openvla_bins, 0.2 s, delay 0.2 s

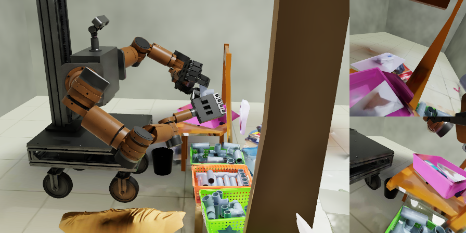R 170 -69 1849, -18 4 98, -94 -31 -16, 59, tips -93 -72 150, -110 -134 154, -85 -150 152, -37 -90 43, -19 -109 35. L 167 -167 1909, 82 56 11, 45 -53 -72, 36, tips -97 74 149, -103 124 150, -68 126 146, -37 90 43, -18 109 35. Camera 973, 0 -94 -34

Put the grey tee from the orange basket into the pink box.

127 131 128 123 127 125 98 128 128 128 128 128 128 128 128 128 128 128 128 128 128 128 128 128 128 128 128 128 58 128 128 128 128 128 128 128 128 128 128 128 128 128 128 128
